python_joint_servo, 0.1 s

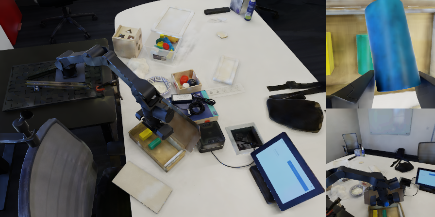R joints -49 149 123 -53 -3 -78, 353 -402 127, 15 -11 -98, 47 -87 17, 30. Camera 243 -975 1045, 14 60 -79, 97 -22 1
arm.servo_j([-0.863, 2.601, 2.141, -0.932, -0.045, -1.362])
arm.gripper.move(0.030)

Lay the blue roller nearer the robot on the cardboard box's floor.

arm.servo_j([-0.929, 2.709, 2.196, -0.819, -0.156, -1.353])
arm.gripper.move(0.026)
